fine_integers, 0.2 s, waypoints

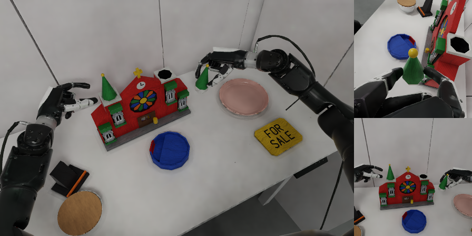R 578 -211 201, -13 74 -66, 96 26 10, 36, tips -9 121 178, -7 179 178, -9 118 108, -35 125 113, -59 129 105. L 661 138 239, 5 -96 -27, 100 5 3, 50, tips 9 113 182, 9 186 180, 12 122 112, 39 125 116, 64 129 106. Camera 92 140 789, 53 -28 -80, -46 -89 0
57838,-21099,20128,-14244,-19614,-7595,3585,-877,12081,17764,-702,17896,17808,-881,11831,10813,-3454,12527,11300,-5876,12884,10547,66121,13793,23892,13801,14162,-10097,5044,923,11303,18248,904,18645,17990,1177,12154,11205,3901,12514,11551,6399,12899,10574

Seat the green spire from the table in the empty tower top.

62396,-19879,25634,-15210,-19358,-8018,1596,-883,12052,17769,-704,17909,17810,-881,11831,10813,-3454,12527,11300,-5876,12884,10547,66126,13803,23879,13798,14166,-10094,5717,923,11303,18248,895,18564,17986,1177,12154,11204,3901,12514,11551,6399,12899,10573
